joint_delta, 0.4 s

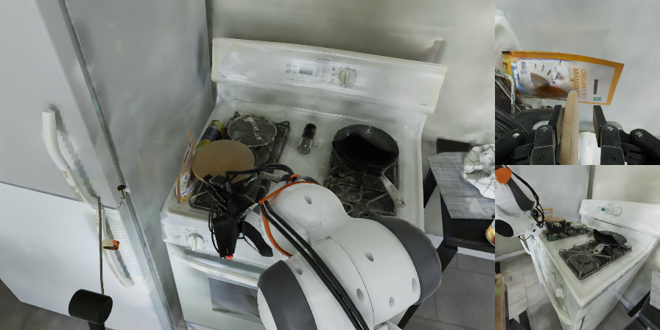R joints -6 -10 39 -154 154 125 -71, 447 366 140, 60 79 -11, 6 9 99, 36. Camera -232 122 970, 67 14 -73, 20 -98 0

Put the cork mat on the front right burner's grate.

R490534499531478515493501
